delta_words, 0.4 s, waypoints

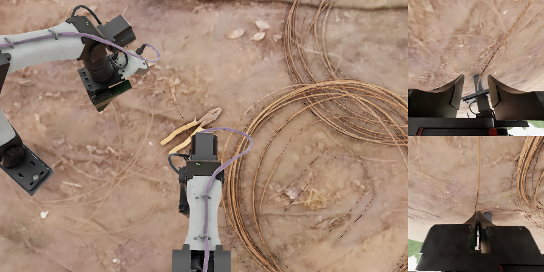R -32 1209 175, -17 99 0, 98 17 -6, 0. L -266 1209 461, 8 98 -16, 43 -18 -89, 54. Camera 1570, 0 96 29, 100 0 0

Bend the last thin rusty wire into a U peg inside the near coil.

R away 2 tipaway 0 close 1 L left 2 down 1 near 1 tipleft 1 open 1
